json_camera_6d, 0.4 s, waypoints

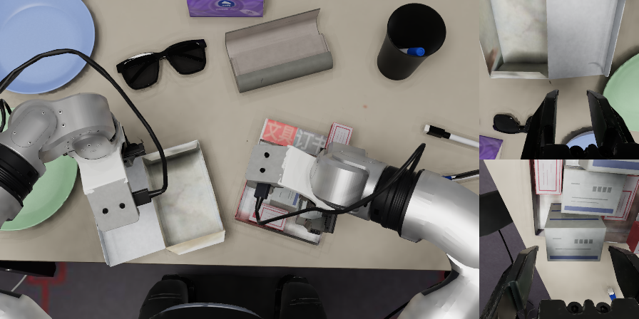R 109 56 830, 1 25 97, 26 -94 24, 67. L -163 6 800, 0 25 97, -95 29 -7, 27. Camera 905, 0 -24 -97
{"right": {"position": [0.109, 0.056, 0.830], "rotation": [-0.966, -0.248, 0.072, 0.258, -0.937, 0.236], "gripper": 0.067}, "left": {"position": [-0.163, 0.006, 0.800], "rotation": [0.300, 0.925, -0.235, -0.954, 0.291, -0.074], "gripper": 0.027}}

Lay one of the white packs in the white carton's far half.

{"right": {"position": [0.108, 0.058, 0.842], "rotation": [-0.967, -0.245, 0.070, 0.254, -0.939, 0.231], "gripper": 0.067}, "left": {"position": [-0.163, 0.006, 0.800], "rotation": [0.303, 0.924, -0.234, -0.953, 0.293, -0.075], "gripper": 0.026}}
